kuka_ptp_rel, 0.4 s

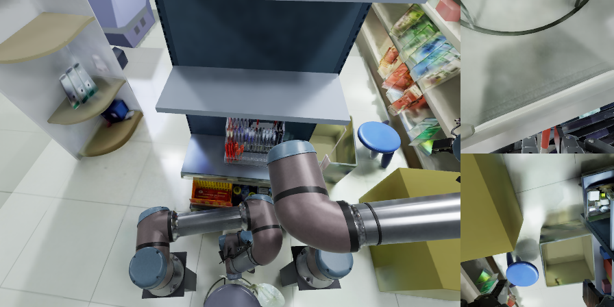R joints 0 -115 102 -89 -65 -63, 243 -661 432, 43 -21 -88, 42 91 -1, 87. L joints 7 5 107 -200 -94 -54, 157 -53 -496, -7 1 -100, 48 88 -3, 23. Camera -102 23 998, 57 -1 -82, -4 -100 -2

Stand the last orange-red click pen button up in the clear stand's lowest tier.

R: GRIP(87.5)
L: PTP_REL {A1 -0.06, A2 0.56, A3 -0.67, A4 0.10, A5 0.00, A6 -0.06}
L: GRIP(22.4)
